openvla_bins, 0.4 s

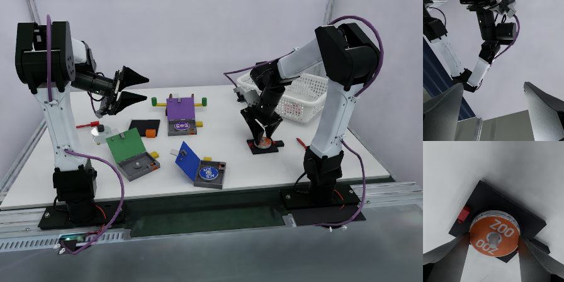R 169 -12 1036, -22 64 73, 76 -36 54, 55. L -206 -153 937, 88 25 40, -3 -83 56, 72. Camera 607, 0 -83 -56

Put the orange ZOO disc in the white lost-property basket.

128 110 118 129 128 129 41 128 128 128 128 128 128 203
